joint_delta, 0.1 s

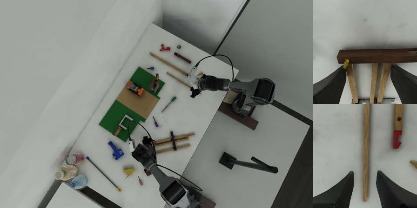R joints 9 87 -38 -3 30 13, 271 -261 42, 25 -1 -97, -4 -100 0, 32. L joints -17 113 -70 -16 59 -51, 305 152 22, -17 -17 -97, 68 -74 1, 65. Camera 291 131 1440, 8 -14 -99, -86 -50 0

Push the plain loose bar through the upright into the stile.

R500520509496473505501 L500500500500500500460
